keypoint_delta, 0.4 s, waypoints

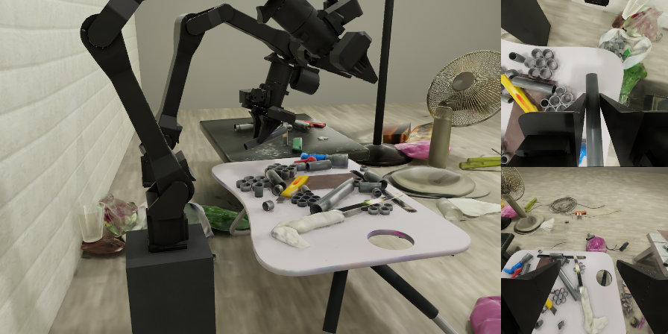R 189 95 827, 74 64 19, 26 -1 -96, 85. L 20 288 1147, -31 94 -15, -43 0 90, 17. Camera 371, 0 30 95, 100 1 0

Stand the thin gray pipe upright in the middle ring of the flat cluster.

R500500500500500500500500500 L466488430577513532556515560
